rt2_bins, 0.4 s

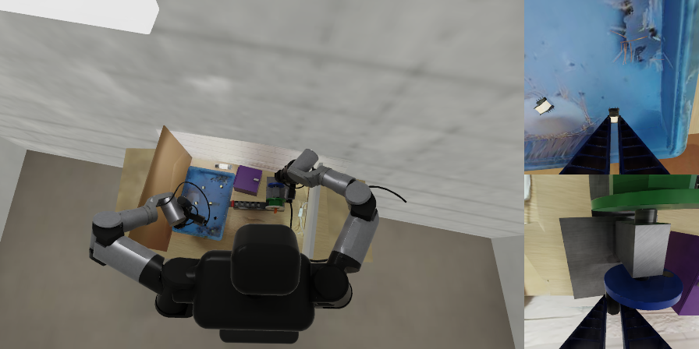R 433 -112 90, 0 17 -99, 2 99 17, 17. L 257 346 19, -1 0 -100, -95 30 1, 10. Camera 66 -12 1362, 30 0 -95, 2 -100 1

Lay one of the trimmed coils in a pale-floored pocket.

0 128 128 128 128 128 128 255 129 128 155 128 128 128 255
